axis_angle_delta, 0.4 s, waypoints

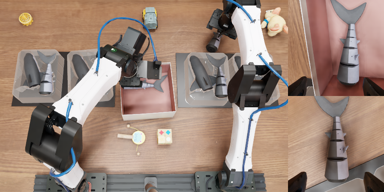R 547 -274 111, 25 -12 -96, -45 -89 -1, 63. L 363 50 129, 26 -20 -95, -96 4 -27, 63. Camera 28 38 907, 31 -2 -95, -1 -100 1

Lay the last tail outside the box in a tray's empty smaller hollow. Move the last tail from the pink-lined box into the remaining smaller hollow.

right position: 0.0 0.0 -0.1; rotation: -0.50 0.40 -0.77 0.3; gripper: 6.4
left position: -0.6 0.3 -1.1; rotation: 0.91 0.41 0.01 1.8; gripper: 6.3
